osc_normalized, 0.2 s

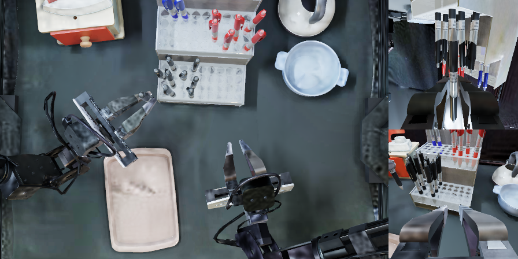R -15 -82 153, 91 20 -36, 21 -98 -1, 15. L 71 79 163, 60 -80 -2, 80 60 -4, 5. Camera 1 1 852, 2 -1 -100, 1 -100 1

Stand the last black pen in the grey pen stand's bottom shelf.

[0.000, 0.000, 0.000, 0.000, 0.000, 0.000, 0.53, 0.004, -0.006, 0.001, -0.005, -0.012, 0.000, 1.00]
